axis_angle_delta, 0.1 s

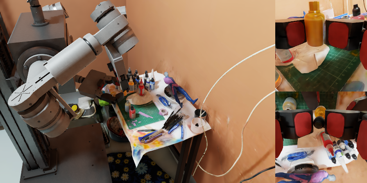R 330 82 152, 19 23 -95, -12 97 21, 2. L 351 77 81, 79 -61 -7, -60 -73 -34, 2. Camera 139 -895 884, 22 75 -62, 96 -27 0

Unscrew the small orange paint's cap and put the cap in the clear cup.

right position: 0.0 0.0 0.0; gripper: 0.0
left position: 0.3 0.1 0.6; rotation: 0.68 -0.06 0.73 0.2; gripper: 0.0
